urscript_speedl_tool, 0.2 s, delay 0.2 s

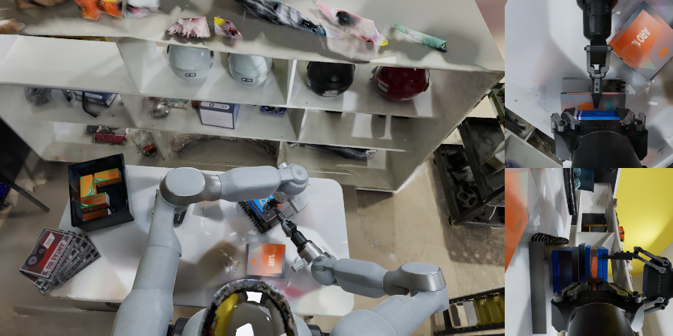R 108 1190 491, -58 0 81, 0 -100 0, 7. L 107 1172 497, -8 99 11, -81 0 -58, 80. Camera 1294, 1 87 50, 100 -1 0

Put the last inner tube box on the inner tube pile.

speedl(in_tool([0.000, 0.002, -0.135, 0.00, 0.00, 0.00]), a=5) # right
rq_move(255) # right
speedl(in_tool([-0.009, 0.002, 0.002, 0.00, 0.00, 0.00]), a=5) # left
rq_move(51) # left
